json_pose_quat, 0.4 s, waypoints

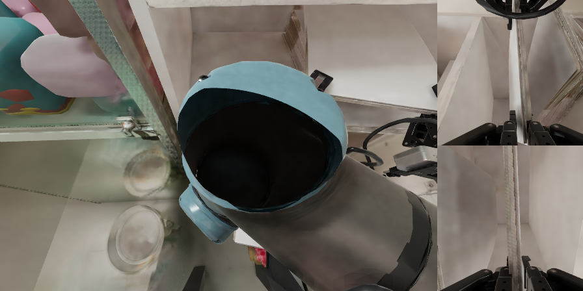R 539 -303 209, 95 -30 0, 0 0 100, 13. L 575 -98 204, 70 -71 -1, -1 1 -100, 13. Camera 346 110 410, 46 -4 -89, -5 -100 2
{"right": {"position": [0.539, -0.303, 0.209], "rotation": [0.571, 0.570, 0.416, 0.419], "gripper": 0.013}, "left": {"position": [0.575, -0.098, 0.204], "rotation": [0.267, -0.271, 0.659, -0.649], "gripper": 0.013}}

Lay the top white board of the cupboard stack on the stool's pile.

{"right": {"position": [0.422, -0.154, 0.208], "rotation": [0.535, 0.536, 0.461, 0.463], "gripper": 0.000}, "left": {"position": [0.533, 0.021, 0.208], "rotation": [0.220, -0.219, 0.674, -0.670], "gripper": 0.000}}
